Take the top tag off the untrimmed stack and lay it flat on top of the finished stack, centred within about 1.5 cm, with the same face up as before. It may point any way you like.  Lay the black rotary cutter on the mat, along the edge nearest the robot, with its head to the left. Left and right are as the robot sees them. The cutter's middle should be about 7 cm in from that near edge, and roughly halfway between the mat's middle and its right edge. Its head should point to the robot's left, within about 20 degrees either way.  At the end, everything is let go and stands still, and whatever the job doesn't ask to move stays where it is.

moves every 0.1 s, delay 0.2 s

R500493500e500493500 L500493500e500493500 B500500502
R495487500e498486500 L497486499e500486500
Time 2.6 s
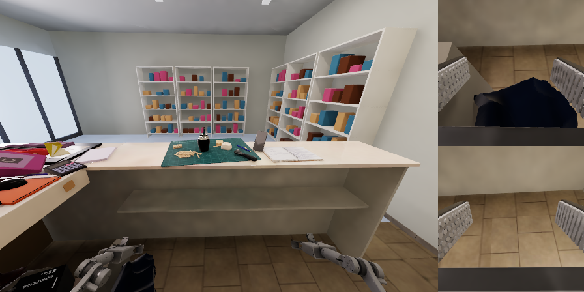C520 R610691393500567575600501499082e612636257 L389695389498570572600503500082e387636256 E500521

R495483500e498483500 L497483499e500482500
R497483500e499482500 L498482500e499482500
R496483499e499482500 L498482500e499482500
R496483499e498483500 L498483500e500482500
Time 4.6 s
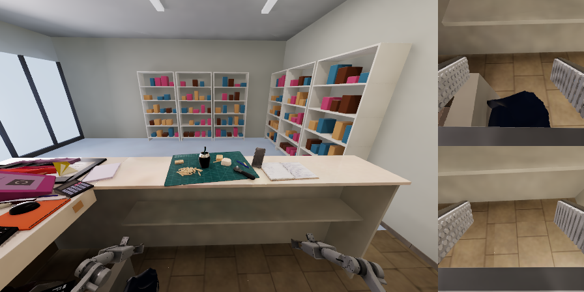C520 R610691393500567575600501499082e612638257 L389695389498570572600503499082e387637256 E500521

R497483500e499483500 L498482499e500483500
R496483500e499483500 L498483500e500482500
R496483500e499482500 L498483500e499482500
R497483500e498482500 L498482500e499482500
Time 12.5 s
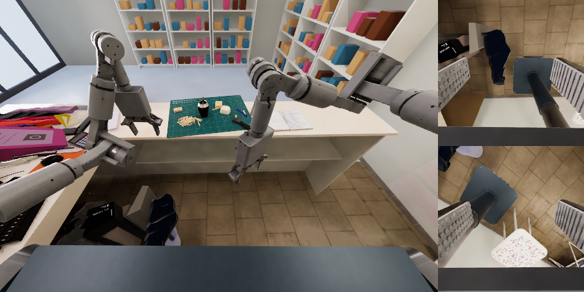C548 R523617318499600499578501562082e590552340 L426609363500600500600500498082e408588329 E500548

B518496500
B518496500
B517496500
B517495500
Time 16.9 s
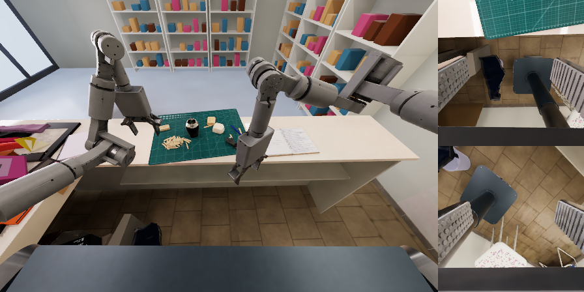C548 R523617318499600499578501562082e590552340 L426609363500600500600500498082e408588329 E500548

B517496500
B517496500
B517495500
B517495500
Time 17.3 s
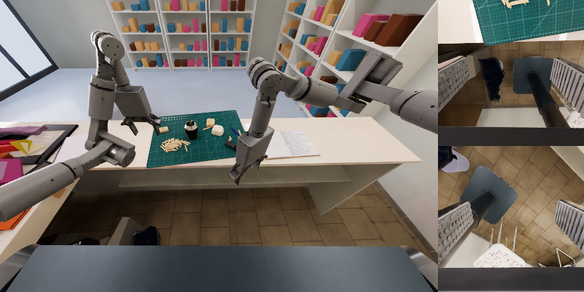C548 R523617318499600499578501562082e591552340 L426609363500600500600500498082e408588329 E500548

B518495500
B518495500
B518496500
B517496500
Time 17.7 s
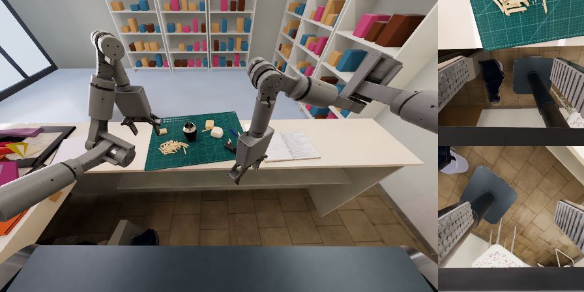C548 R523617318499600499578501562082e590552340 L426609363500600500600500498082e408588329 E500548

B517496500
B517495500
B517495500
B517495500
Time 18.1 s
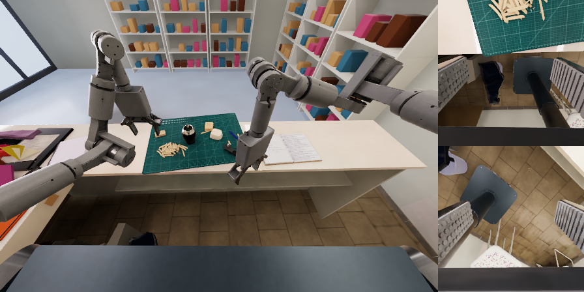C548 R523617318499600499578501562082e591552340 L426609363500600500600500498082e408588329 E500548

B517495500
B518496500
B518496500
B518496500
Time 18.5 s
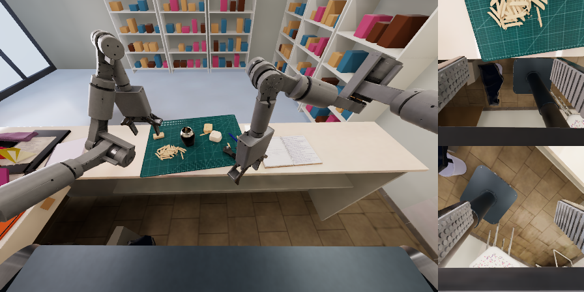C548 R523617318499600499578501562082e590552340 L426609363500600500600500498082e408588329 E500548

B517495500
B517495500
B517495500
B517496500
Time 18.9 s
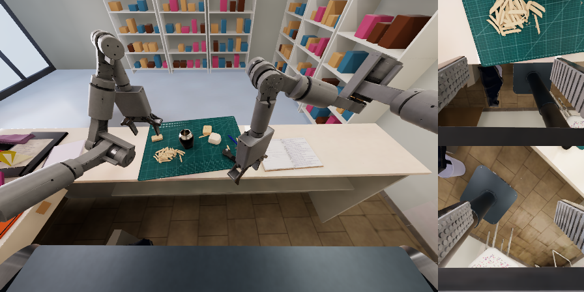C548 R523617318499600499578501562082e590552340 L426609363500600500600500498082e407588329 E500548

B518496500
B518496500
B518495500
B517495500
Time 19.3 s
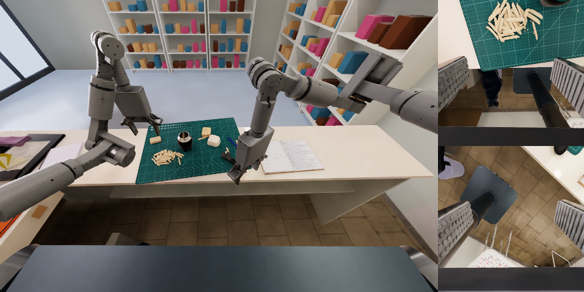C548 R523617318499600499578501562082e591552340 L426609363500600500600500498082e408588329 E500548

B517495500
B517495500
B517496500
B518496500
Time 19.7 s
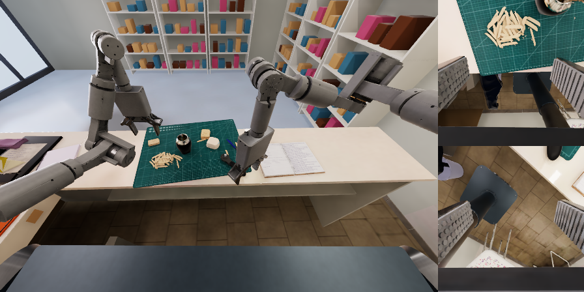C548 R523617318499600499578501562082e590552340 L426609363500600500600500498082e408588329 E500548

B518496500
B518495500
B517495500
B517495500
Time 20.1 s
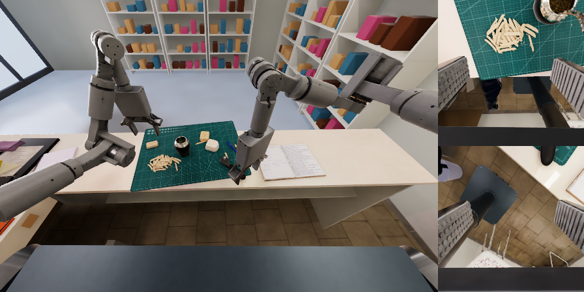C548 R523617318499600499578501562082e591552340 L426609363500600500600500498082e408588329 E500548

B517495500
B517496500
B518496500
B518496500
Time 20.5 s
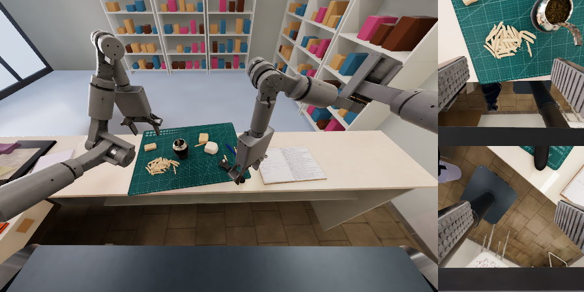C548 R523617318499600499578501562082e590552340 L426609363500600500600500498082e408588329 E500548

B518495500
B517495500
B517495500
B517495500
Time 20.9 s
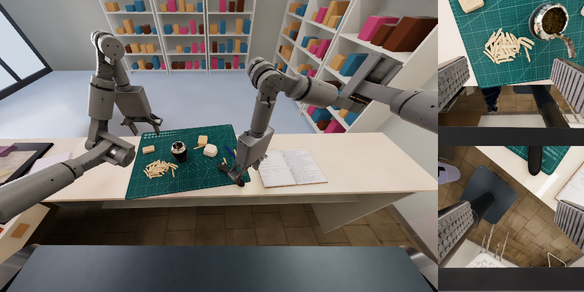C548 R523617318499600499578501562082e590552340 L426609363500600500600500498082e408588329 E500548

B517496500
B518496500
B518496500
B518495500
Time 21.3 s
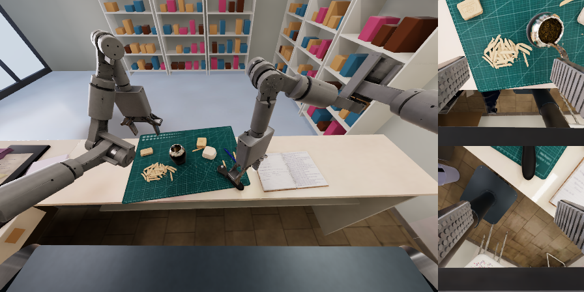C548 R523617318499600499578501562082e591552340 L426609363500600500600500498082e408588329 E500548

B517495500
B517495500
B517495500
B517496500
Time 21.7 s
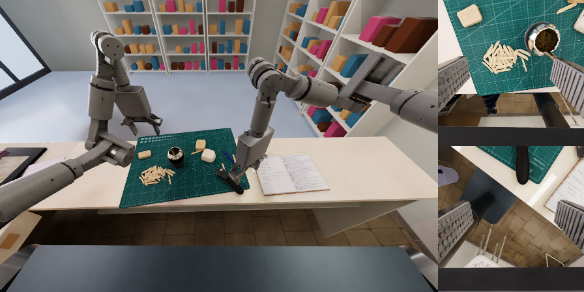C548 R523617318499600499578501562082e590552340 L426609363500600500600500498082e408588329 E500548

B518496500
B518496500
B518495500
B517495500
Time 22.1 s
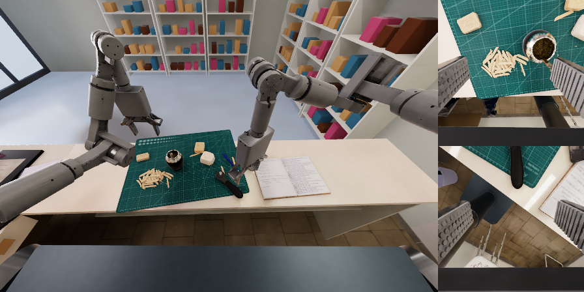C548 R523617318499600499578501562082e591552340 L426609363500600500600500498082e408588329 E500548

B517495500
B517495500
B517495500
B518496500
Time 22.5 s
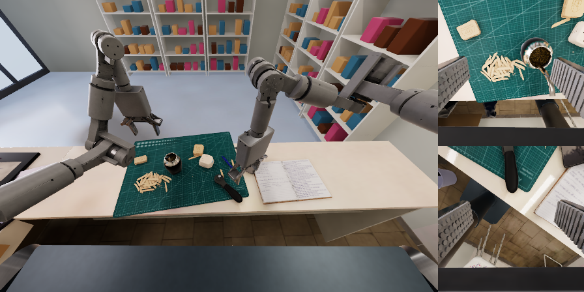C548 R523617318499600499578501562082e590552340 L426609363500600500600500498082e408588329 E500548

B518496500
B518496500
B517495500
B517495500
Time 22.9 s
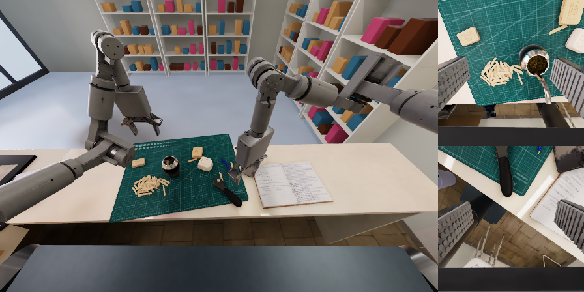C548 R523617318499600499578501562082e591552340 L426609363500600500600500498082e408588329 E500548

B517495500
B517496500
B517496500
B517496500
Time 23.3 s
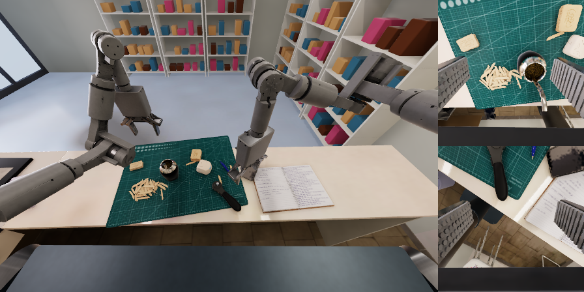C548 R523617318499600499578501562082e590552340 L426609363500600500600500498082e408588329 E500548

B518495500
B518495500
B513496500
B508498500
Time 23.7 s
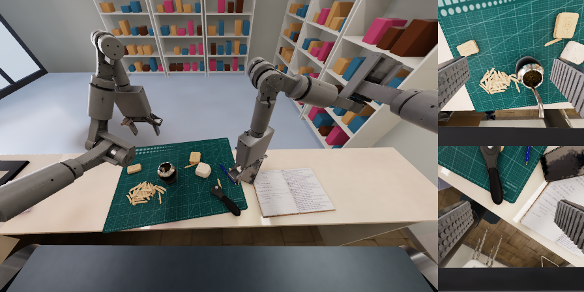C548 R523617318499600499578501562082e590552339 L426609363500600500600500498082e407588328 E500548

hold
hold
hold
hold
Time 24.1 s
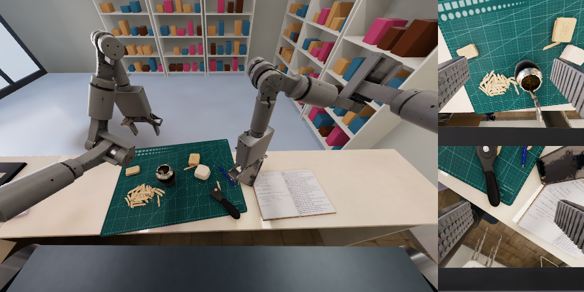C548 R523617318499600499578501562082e590552340 L426609363500600500600500498082e408588328 E500548

L504504501
L508507502
L517515504
L525522506
L534530507499501500492e505507495
L541536510498502500492e507506495
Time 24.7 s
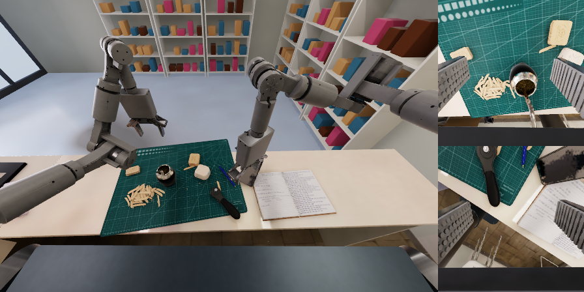C548 R523617318499600499578501562082e590552340 L432615365500600501600500498082e410590327 E500548

L541538510499502501490
L544539510
L541537509499501500495
L535534507
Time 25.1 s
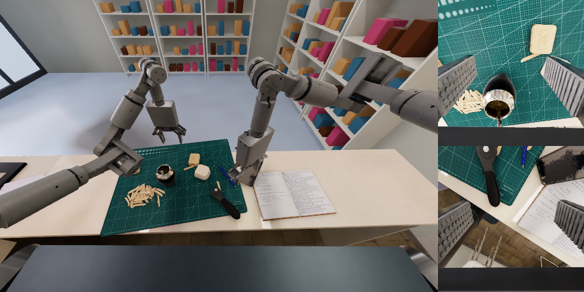C548 R523617318499600499578501562082e591552340 L451631370500600500600500497071e415592325 E500548

L527536505e508499498
L521538504499501500500e503500499
L512534503
L504529500
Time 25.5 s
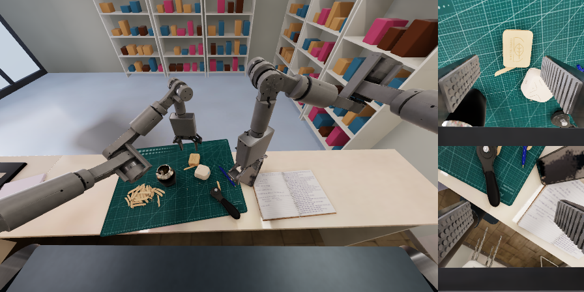C548 R523617318499600499578501562082e590552340 L465646373501600499600499496065e421593323 E500548

L501520499
L500512499
L500505499e493498503
Le494497504
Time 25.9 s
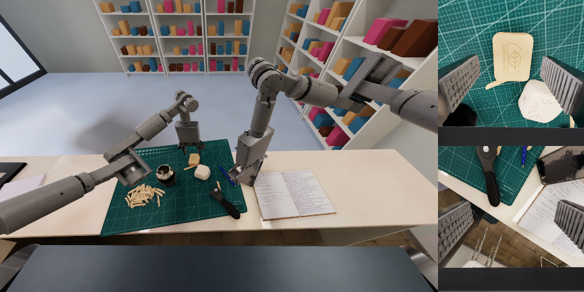C548 R523617318499600499578501562082e590552340 L466655374501600498600499496065e421594322 E500548

L498501501
hold
hold
hold
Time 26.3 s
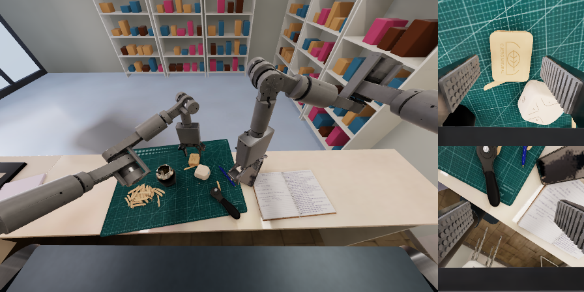C548 R523617318499600499578501562082e590552340 L466656373500600498600500495065e420594322 E500548

L500504500
L500507500
L500509499
L500511498
L500510499e493499502
L500508499e492497504
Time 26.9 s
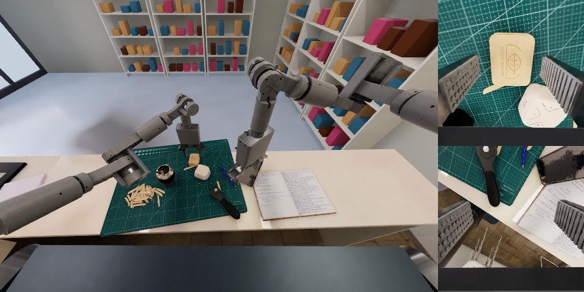C548 R523617318499600499578501562082e590552340 L466659373501600498600499496065e419595322 E500548

L498504500
hold
hold
hold
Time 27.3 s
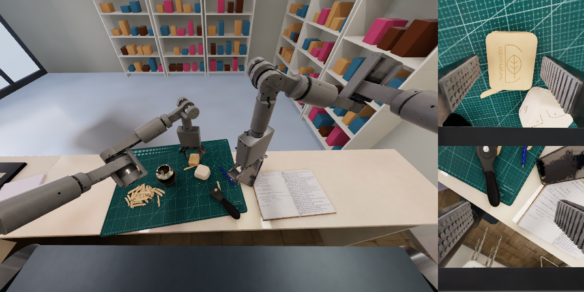C548 R523617318499600499578501562082e590552340 L466661373500600499600500495065e418595322 E500548

L500502500
L500503500
L500502500
hold
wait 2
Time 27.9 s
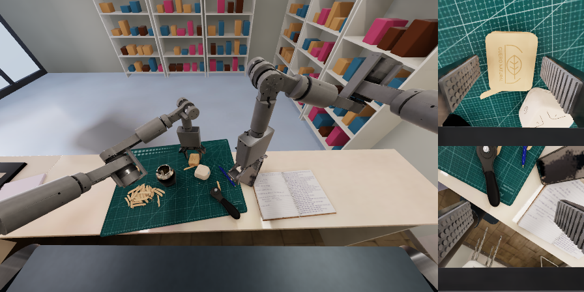C548 R523617318499600499578501562082e590552340 L466661373500600499600500495065e418595322 E500548

L500501500500500501495
L500501500500500501495
L501500500500500500495
L500501500500500500495
L500501500500500500495
L500500500500500500495
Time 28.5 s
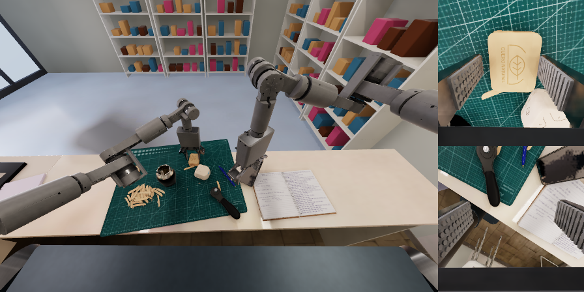C548 R523617318499600499578501562082e590552340 L465662373500600498600500496059e418595322 E500548

L500500500500500500495
L500501500500500500495
L500501500500500500495
L500500500500500500495
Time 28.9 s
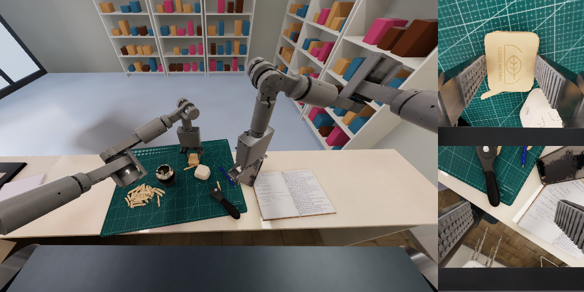C548 R523617318499600499578501562082e590552340 L466662373500600498600500495051e418595322 E500548

L500500500500500500495
L500501500500500500495
L500500500500500500509
hold
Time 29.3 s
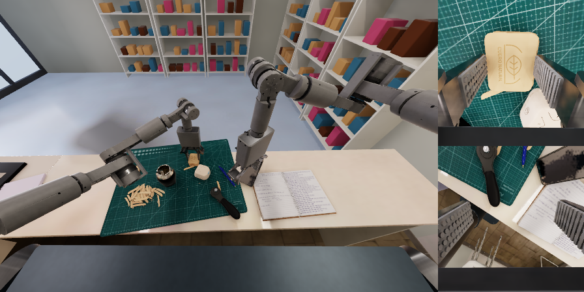C548 R523617318499600499578501562082e590552340 L466662373500600498600500495051e418595322 E500548

hold
hold
L500495500
L500490500
L499484500
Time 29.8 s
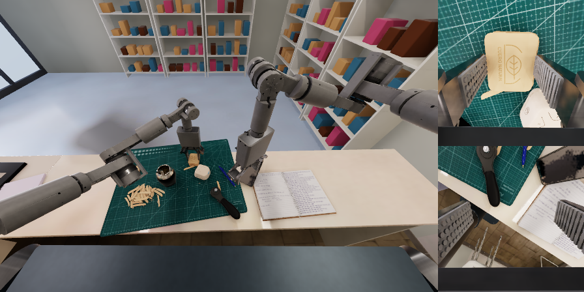C548 R523617318499600499578501562082e590552340 L465662373499600498600500496051e418594322 E500548

L498478500
L492482499e486494507
L485488497e479498505
L477493496
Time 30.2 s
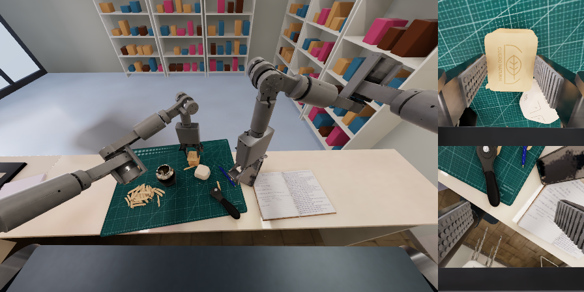C548 R523617318499600499578501562082e590552340 L465653372500600498600499495051e415593323 E500548

L474496494
L473497493
L473498493
L481498495
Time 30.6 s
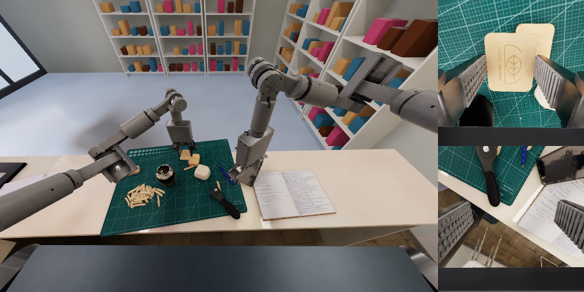C548 R523617318499600499578501562082e590552340 L454651370500600499600500495051e407594324 E500548

L488500496
L494500498
hold
hold
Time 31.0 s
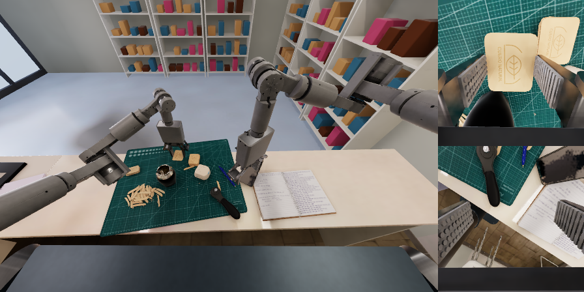C548 R523617318499600499578501562082e590552340 L448650369500600499600500495051e401596323 E500548

hold
L495500501
L490500501
L478499502
L468498503
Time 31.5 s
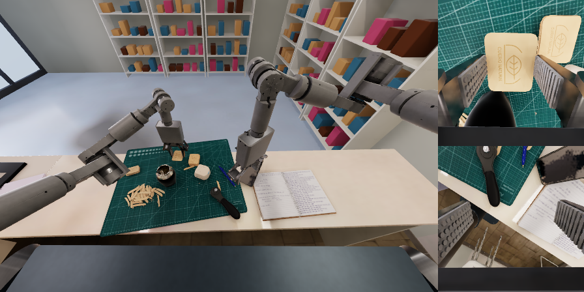C548 R523617318499600499578501562082e591552340 L447650369500600499600500495051e398596322 E500548

L456498502
L448498501
L443499498
L442499495
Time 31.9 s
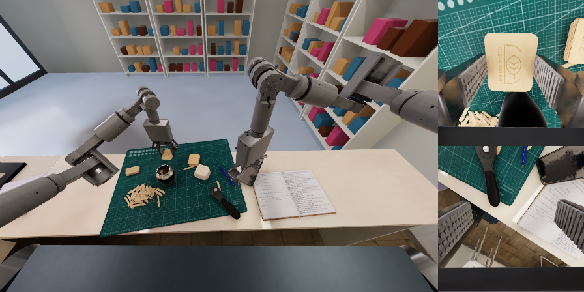C548 R523617318499600499578501562082e590552340 L429649370500600498600500495051e386597320 E500548

L446500489
L450502484
L460503484
L468503484e480508480
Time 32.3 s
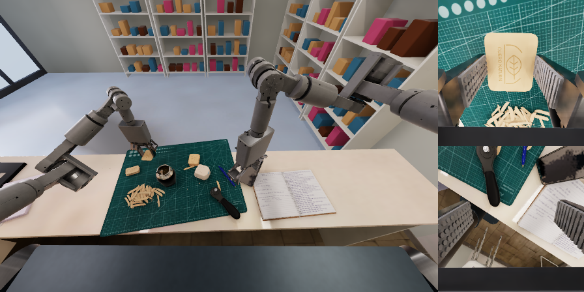C548 R523617318499600499578501562082e590552340 L406648366500600499600500495051e370598313 E500548

L474503486e484508482
L479505486
L480508488
L481511489
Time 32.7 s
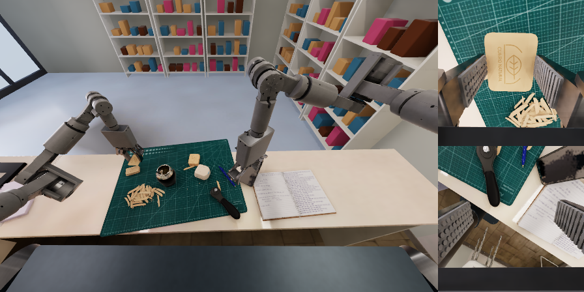C548 R523617318499600499578501562082e590552340 L395650359500600498600500495051e361600306 E500548

L488517493
L494523496
L497521497
L499517498
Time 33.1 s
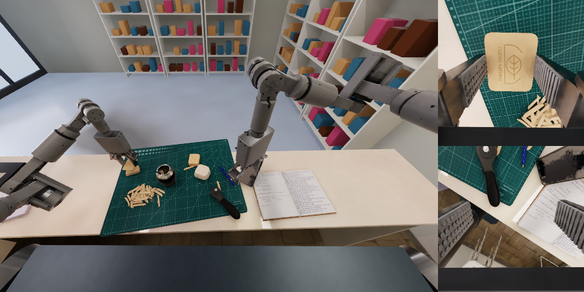C548 R523617318499600499578501562082e590552340 L389656357500600499600500496051e357602300 E500548

L500513499
L500509499
L500505499
hold
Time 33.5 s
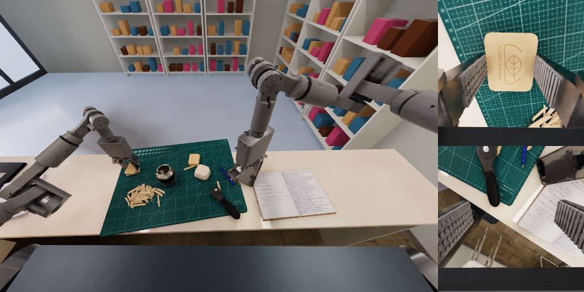C548 R523617318499600499578501562082e590552340 L389662356500600498600500496051e357604297 E500548

hold
hold
L500501500500500500515
L500500500500500500515
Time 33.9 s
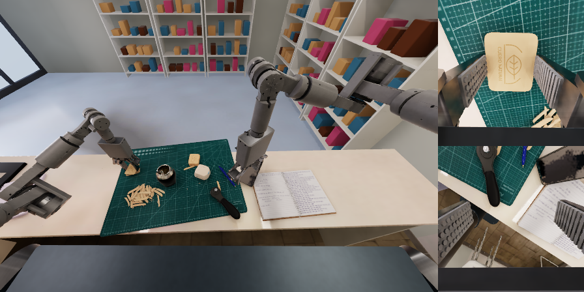C548 R523617318499600499578501562082e590552340 L389662356500600498600500496051e357604297 E500548

L500500500500500500512
hold
hold
hold
